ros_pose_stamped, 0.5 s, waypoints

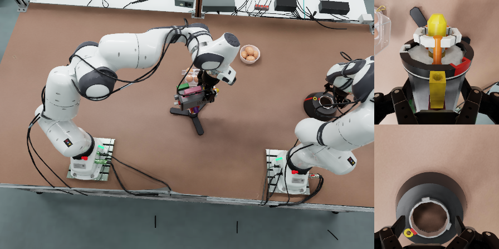R 347 -741 88, -1 1 -100, -89 -45 1, 88. L 265 -35 234, -13 25 -96, -92 -38 2, 75. Camera -302 10 1276, 36 1 -93, 6 -100 1
right_pose: {position: {x: 0.3466, y: -0.7411, z: 0.0875}, orientation: {x: -0.851, y: 0.525, z: 0.009, w: 0.001}}
right_gripper: {position: 0.0880}
left_pose: {position: {x: 0.2651, y: -0.0354, z: 0.2340}, orientation: {x: -0.822, y: 0.552, z: 0.122, w: 0.068}}
left_gripper: {position: 0.0752}

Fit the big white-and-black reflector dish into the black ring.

right_pose: {position: {x: 0.3476, y: -0.7394, z: 0.0683}, orientation: {x: -0.851, y: 0.526, z: 0.002, w: -0.001}}
right_gripper: {position: 0.0884}
left_pose: {position: {x: 0.2723, y: -0.0423, z: 0.2130}, orientation: {x: -0.823, y: 0.551, z: 0.117, w: 0.073}}
left_gripper: {position: 0.0345}
